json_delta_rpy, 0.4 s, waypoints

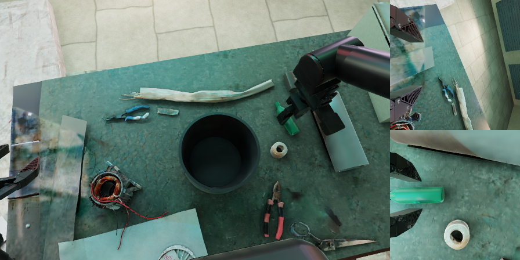R 465 -335 32, -1 0 -100, -32 95 0, 52. L 368 436 226, 72 -29 -63, -43 -90 -7, 82. Camera 166 20 870, 33 -3 -94, -10 -100 0

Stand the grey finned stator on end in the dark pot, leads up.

{"right": {"position": {"x": 5.7, "y": -37.3, "z": 92.8}, "rotation": {"roll": 0.1, "pitch": -0.3, "yaw": -0.1}, "grip": 0.51}, "left": {"position": {"x": -1.9, "y": -30.3, "z": -25.3}, "rotation": {"roll": 20.1, "pitch": 7.2, "yaw": -16.1}, "grip": 0.58}}
